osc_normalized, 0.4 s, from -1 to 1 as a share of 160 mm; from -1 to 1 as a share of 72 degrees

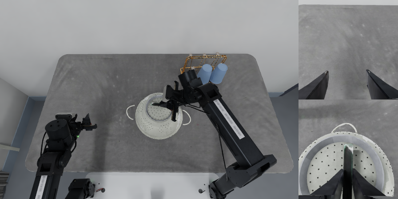R 348 -46 238, 12 63 -76, 99 -15 4, 11. L 297 306 223, 82 2 -57, 2 -100 0, 49. Camera 65 6 870, 44 1 -90, 0 -100 -1

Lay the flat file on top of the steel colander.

[-0.006, 0.004, -0.008, -0.003, 0.004, 0.001, 1.00, 0.000, 0.000, 0.000, 0.000, 0.000, 0.000, 0.00]
